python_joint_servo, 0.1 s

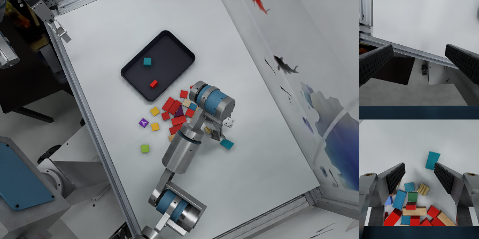R joints 158 -97 -103 -46 -13 109 77, 590 -298 97, 14 -35 -92, -94 -34 -1, 57. L joints -123 -80 110 -116 -33 141 -36, 411 390 159, -1 -1 -100, -5 -100 1, 92. Camera 379 -265 1096, 11 12 -99, 70 -71 0
right.servo_j([2.764, -1.696, -1.806, -0.795, -0.224, 1.911, 1.347])
right.gripper.move(0.057)
left.servo_j([-2.141, -1.389, 1.922, -2.033, -0.577, 2.458, -0.632])
left.gripper.move(0.092)

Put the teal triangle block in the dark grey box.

right.servo_j([2.788, -1.686, -1.779, -0.765, -0.279, 1.973, 1.461])
right.gripper.move(0.058)
left.servo_j([-2.149, -1.390, 1.922, -2.026, -0.578, 2.458, -0.632])
